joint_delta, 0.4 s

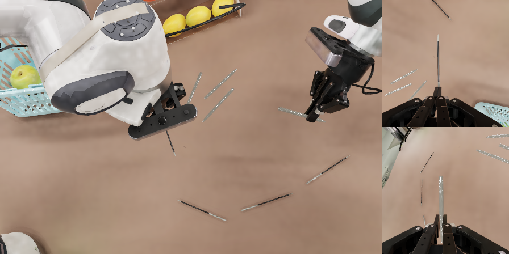R joints 18 23 11 -121 41 120 -96, 368 -160 102, -50 43 -76, 87 23 -44, 8. L joints -21 -2 -30 -138 12 135 97, 330 177 184, 12 10 -99, -41 91 4, 2. Camera 7 -2 851, 39 14 -91, 8 -99 -12

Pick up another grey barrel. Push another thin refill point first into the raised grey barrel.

R479542532571535415442492 L474533437608641348126499
